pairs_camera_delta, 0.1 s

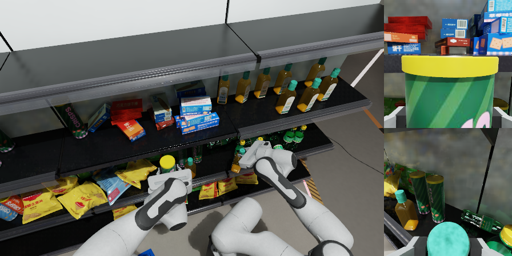R 282 137 1165, -66 -4 75, 64 -55 53, 33. L -112 193 995, -22 -64 74, 98 -17 14, 67. Camera 1248, -1 -66 -75

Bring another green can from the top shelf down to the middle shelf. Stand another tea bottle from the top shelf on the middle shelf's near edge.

R: position x=-23 y=+7 z=+21 rotation rx=+1.3 ry=+0.7 rz=-2.6 grip=-6 | L: position x=+10 y=+16 z=+22 rotation rx=+2.3 ry=+1.5 rz=+2.6 grip=-6
